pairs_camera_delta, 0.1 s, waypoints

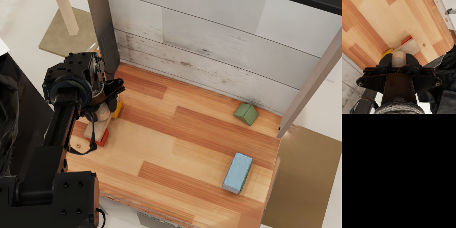R -119 -8 760, 1 35 94, -84 51 -18, 28. Camera 782, 0 -36 -93

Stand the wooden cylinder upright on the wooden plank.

position x=+0 y=+1 z=+4 rotation rx=+0.3 ry=+0.0 rz=-0.6 grip=-28
